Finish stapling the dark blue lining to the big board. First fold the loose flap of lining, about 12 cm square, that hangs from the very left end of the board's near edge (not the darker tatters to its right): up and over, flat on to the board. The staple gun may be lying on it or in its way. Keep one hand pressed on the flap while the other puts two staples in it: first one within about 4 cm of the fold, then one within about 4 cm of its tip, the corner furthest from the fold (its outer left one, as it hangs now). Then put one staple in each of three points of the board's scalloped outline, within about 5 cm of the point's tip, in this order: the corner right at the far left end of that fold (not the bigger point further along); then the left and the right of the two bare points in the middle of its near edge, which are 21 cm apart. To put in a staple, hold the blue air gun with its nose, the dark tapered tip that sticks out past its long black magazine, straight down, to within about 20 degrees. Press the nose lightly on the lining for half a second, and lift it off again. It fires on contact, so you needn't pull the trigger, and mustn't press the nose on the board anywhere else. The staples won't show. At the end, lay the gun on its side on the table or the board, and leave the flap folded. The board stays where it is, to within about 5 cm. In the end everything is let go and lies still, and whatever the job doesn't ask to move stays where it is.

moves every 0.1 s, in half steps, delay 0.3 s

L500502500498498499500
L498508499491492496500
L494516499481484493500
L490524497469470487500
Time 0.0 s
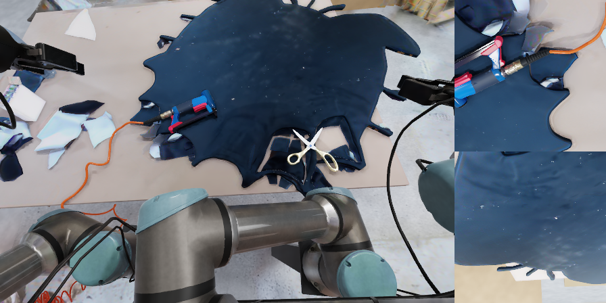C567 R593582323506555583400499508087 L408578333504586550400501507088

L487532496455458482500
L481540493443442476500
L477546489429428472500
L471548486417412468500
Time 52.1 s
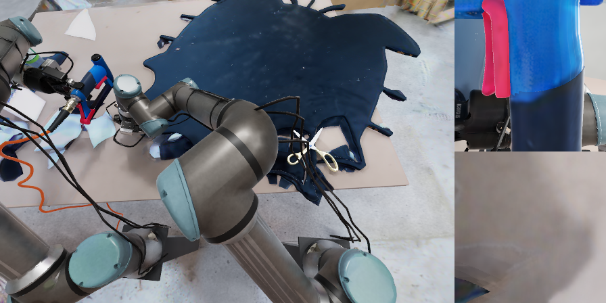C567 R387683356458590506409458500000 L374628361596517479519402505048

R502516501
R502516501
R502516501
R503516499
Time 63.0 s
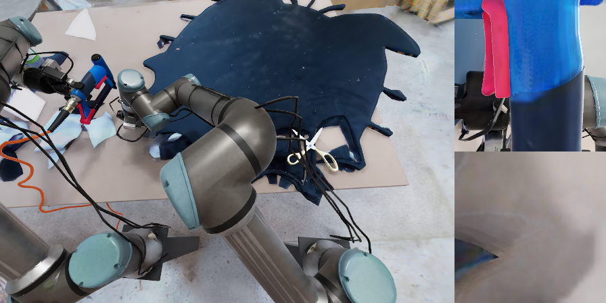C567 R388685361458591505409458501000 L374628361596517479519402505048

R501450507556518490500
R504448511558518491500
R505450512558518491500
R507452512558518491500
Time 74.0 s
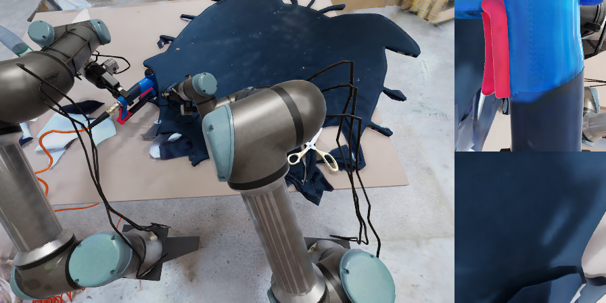C567 R423677392433565537426445461000 L399650368579524443525403493048

R502506496 L501504498
R502506496 L498504499
R502506496 L498502499
R501506498
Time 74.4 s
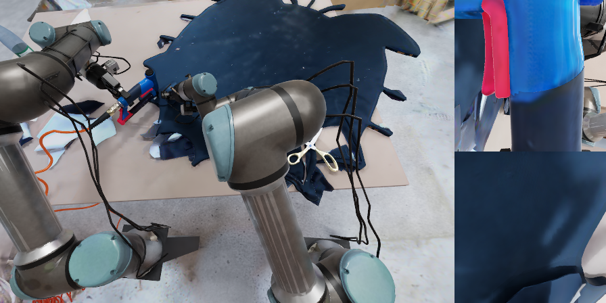C567 R423677392433565537426445461000 L399651368579524443525403493048

R501506498
R501506498
R501506498
R502506496
R502506496
R502506496
R501506498
R501506498
R501506498
R501506498
R502506496
R502506496
R502506496
R502506496
R501506498
R501506498 L502492501
R501506498 L502484501
R502506496 L507478508
R502506496 L514472513
R502506496 L520472523500502500490
R502506496 L524474528
R501506498 L526478533
R501506498 L530486535500504500490
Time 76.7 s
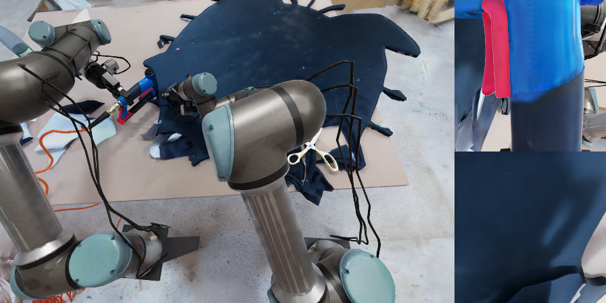C567 R423677392433565537426445461000 L399650369579524443525403493048

R501506498 L531488537
R502506496 L531490537
R502506496 L531492537500504500490
R502506496 L530494535
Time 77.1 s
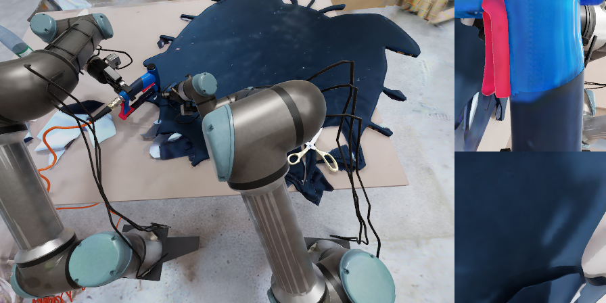C567 R423677392433565537426445461000 L402647372578524442525403493048

R502506496 L528494534
R501506498 L524496528
R501506498 L523498527500502500490
R501506498 L520498523
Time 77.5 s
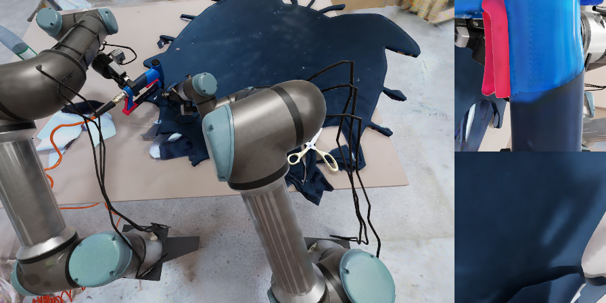C567 R423677392433565537426445461000 L405646377577524441525403493048

R502506496 L518498522
R502506496 L517498520500502500490
R502506496 L517500520
R501506498 L516500517
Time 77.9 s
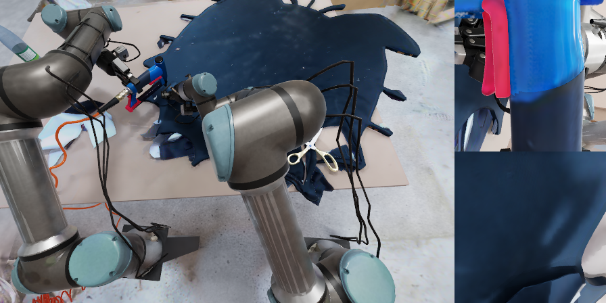C567 R423677392433565537426445461000 L408646380577524441525403492048

R501506498 L514502516
R501506498 L511504514500502500490
R502506496 L510504512
R502506496 L510506512
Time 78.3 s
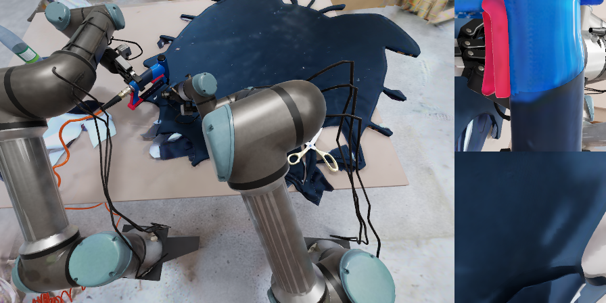C567 R423677392433565537426445461000 L410646382576524440525403492048

R502506496 L509506509
R502506496 L507504508
R501506498 L507504508
R501506498 L505504504
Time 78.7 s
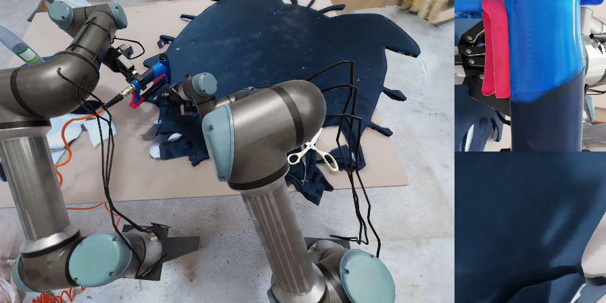C567 R423677392433565537426445461000 L411647384576524440525403492048

R501506498 L505506504
R501506498 L504506502
R502506496 L502506501
R502506496 L502508501
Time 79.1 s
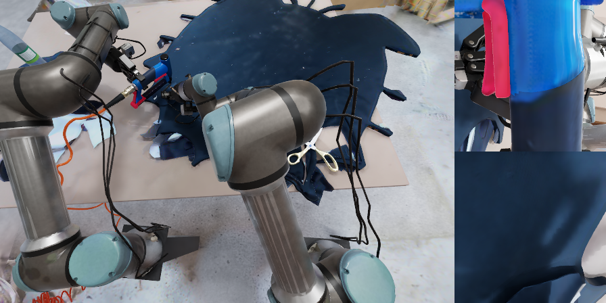C567 R423677392433565537426445461000 L412647384576524439525403492048

R502506496 L502508501
R502506496 L502508501
R501506498 L502508501
R501506498 L502508501
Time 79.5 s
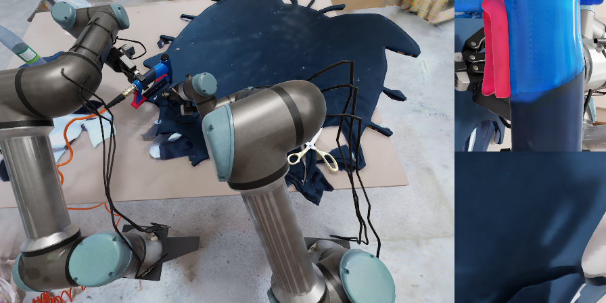C567 R423677392433565537426445461000 L412648385576524439525403492048

R501506498 L501508498
R501506498 L501508498
R502506496 L501504498
R502506496
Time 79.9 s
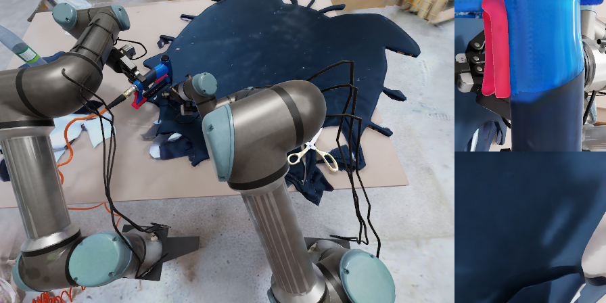C567 R423677392433565537426445461000 L412649385576524439525403492048

R502506496
R502506496
R501506498
R501506498
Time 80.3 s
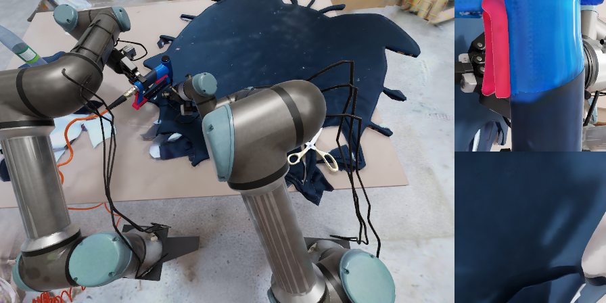C567 R423677392433565537426445461000 L412650385576524439524403492048

R501506498
R501506498
R502506496
R502506496
R502506496
R502506496
R501506498
R501506498
R501506498
R502506496 L500490500
R502506496 L500482500
R502506496 L491478496
R502506496 L482472491
R501506498 L478472491
R501506498 L469478487500496500490
R501506498 L463484484
R502506496 L460492482
R502506496 L457496479500494500490
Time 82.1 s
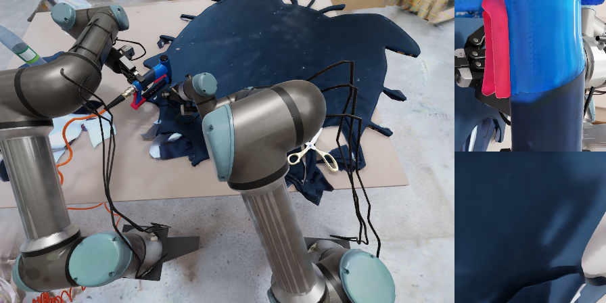C567 R423677392433565537426445461000 L410648384576524439524403493048

R502506496 L462498481
R502506496 L462498481
R501506498 L461500481503496499490
R501506498 L459500480503494499490
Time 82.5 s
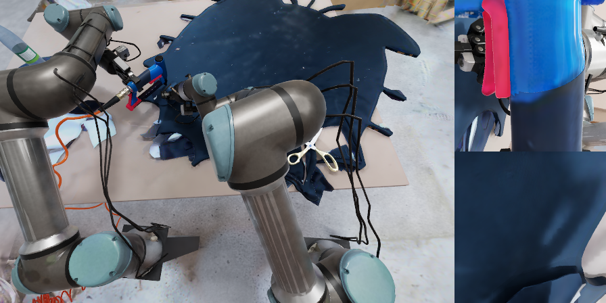C567 R423677392433565537426445461000 L407647382577524441525403493048

R501506498 L457500479
R502506496 L464500482
R502506496 L462500481502496501490
R502506496 L462500481500496500490
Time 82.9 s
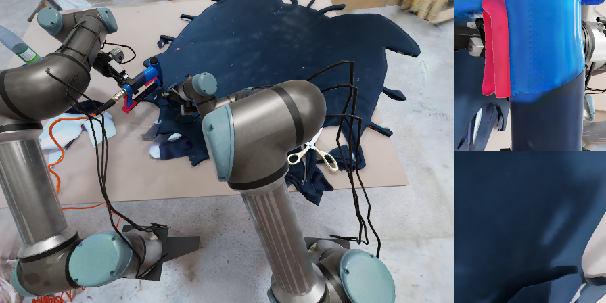C567 R423677392433565537426445461000 L402648380578524442525403494048

R502506496 L459500480500494500490
R501506498 L457500479
R501506498 L462498481
R501506498 L464500482
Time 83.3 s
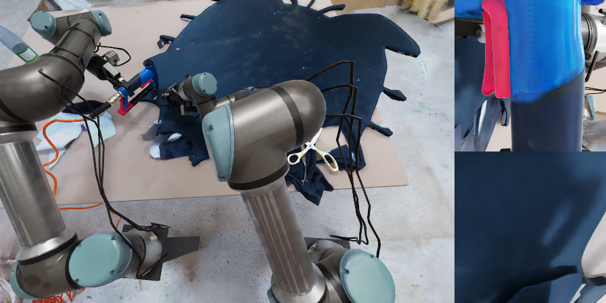C567 R423677392433565537426445461000 L398649378579524444525403494048

R502506496 L466502483502496501490
R502506496 L468504484
R502506496 L469504487
R502506496 L470504488502496501490
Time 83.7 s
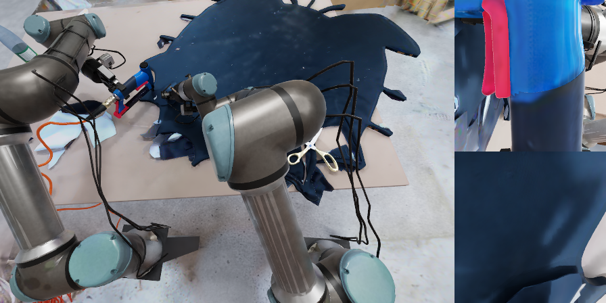C567 R423677392433565537426445461000 L393650375580523445525403495048

R501506498 L473504487
R501506498 L475502488
R501506498 L480500490
R502506496 L482500491500498500490
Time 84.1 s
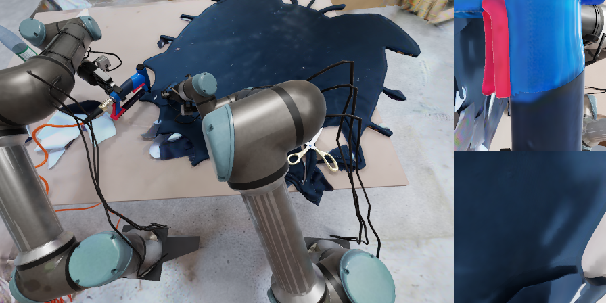C567 R423677392433565537426445461000 L390651374581524446525403495048

R502506496 L484500492
R502506496 L484500492
R502506496 L484500492
R501506498 L486502493500498500490
